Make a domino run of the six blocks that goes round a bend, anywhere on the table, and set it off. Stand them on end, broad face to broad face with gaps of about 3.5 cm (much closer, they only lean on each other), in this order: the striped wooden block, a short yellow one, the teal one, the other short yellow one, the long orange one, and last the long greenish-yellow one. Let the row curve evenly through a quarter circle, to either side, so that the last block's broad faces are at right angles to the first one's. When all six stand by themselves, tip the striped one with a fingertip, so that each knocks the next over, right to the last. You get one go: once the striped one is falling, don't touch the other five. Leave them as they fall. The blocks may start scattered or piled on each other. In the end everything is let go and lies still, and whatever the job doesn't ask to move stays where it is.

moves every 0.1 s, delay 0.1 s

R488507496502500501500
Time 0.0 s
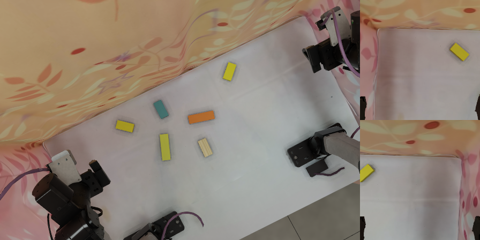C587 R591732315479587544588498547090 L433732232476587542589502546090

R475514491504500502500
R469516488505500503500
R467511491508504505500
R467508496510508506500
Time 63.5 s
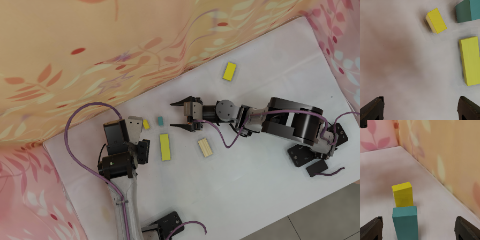C587 R492786272402518502502501600060 L464775249502598519599501485060

R539481528500517494500 L527507512502519498500
R541485527499516493500 L528506513502519498500
R541489525498515492500 L528506513502519498500
R542491524498514492500 L530506514502518498500
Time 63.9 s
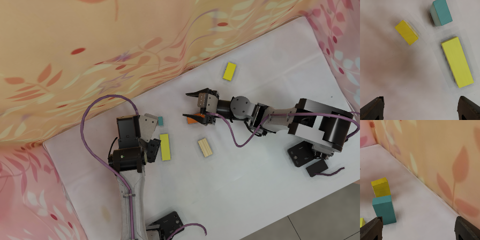C587 R504780280404523516517501599060 L472777251506598518594501467060

R543491523498513492500 L530504515502518498500
R543493521498512493500 L530503516502518498500
R543493521498512493500 L530504515501517499500
R544494520497512493500 L531505514500517500500
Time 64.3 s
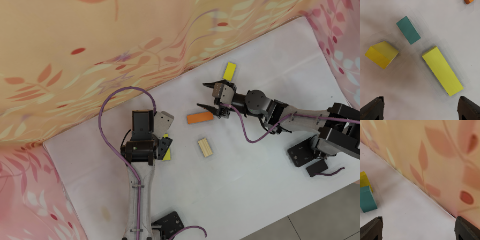C587 R516776287408529527529501596060 L480780254509598515587500451060

R543495520497511492500 L531505513499517500500
R543494520497511493500 L529505513498516501500
R543495519497511493500 L527505511496516502500
R543497517497511493500 L526505510496516503500
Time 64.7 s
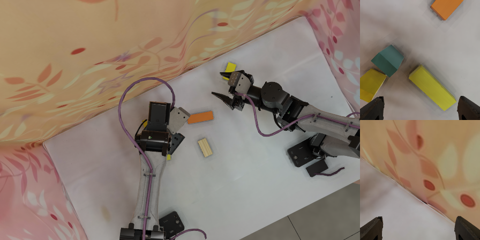C587 R528771296414533538541502591060 L490782258510599512577500437060

R543497516497511493500 L526506508495516504500
R542497516497511494500 L525506507495515504500
R542497517497511494500 L524506507495515505500
R541497517497512494500 L524507506495516505500
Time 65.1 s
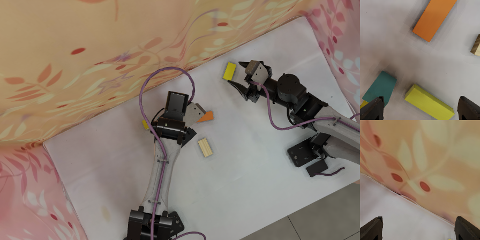C587 R541768303421537549554501584060 L499783262508599507566500425060

R541496517496513494500 L524508506494517506500
R535494515497512495500 L521507504495516506500
R534496518498510496500 L521508504495517507500
R534500520499509496500 L521508503494518507500
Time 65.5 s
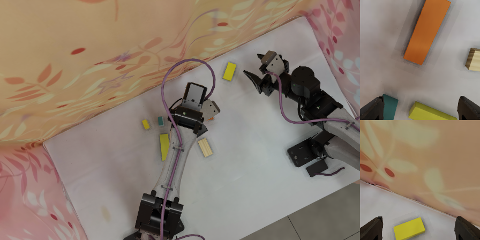C587 R554768310432544558565502576060 L507785266504600503553500415060

R527501516500507497500 L516507503495515506500
R516508508 L516508501494517508500
R507515503 L514508499494519509500
R503514501 L511506499495516508500
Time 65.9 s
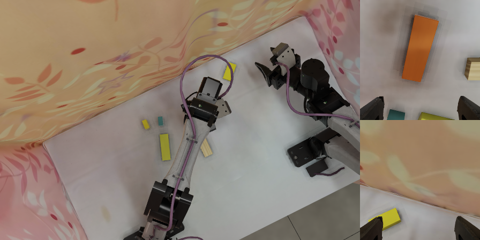C587 R563771315439548563572501570060 L514787269499600500539501408060

R502507500 L512509498495515509500
R498493501504499502500 L510509498494513510500
R498490501505499502500 L512510501495512510500
R499492500504499502500 L509512498495509509500
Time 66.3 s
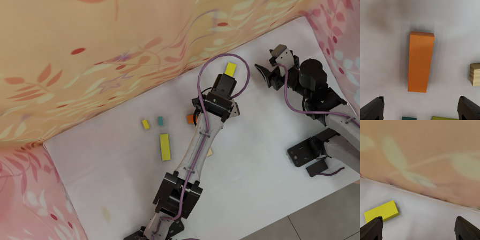C587 R564776315439550561571501570060 L520790272490600499523501403060

R499492500504499502500 L504511495495505508500
R499493500503500502500 L501509496496502507500
R500495500 L501509497497501506500
L502509497497500505500
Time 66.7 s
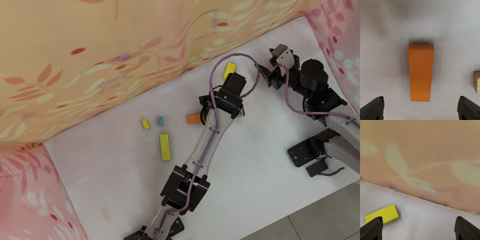C587 R563774315438547562571501570060 L522792272485599498519501402060

L503510496497500505500
R501502499 L503510497497499505500
L501507496497499504500
L500505495497499503500
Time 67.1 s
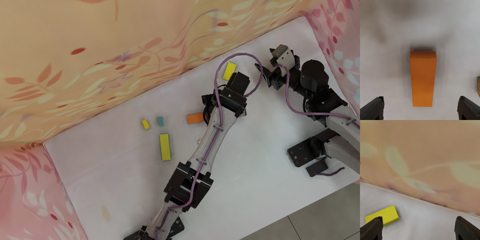C587 R563774315438547563571500570060 L524794273482598498518501402060

L498503494497499502500
L498503494497499502500
L499503495498499502500
L499503495498499502500
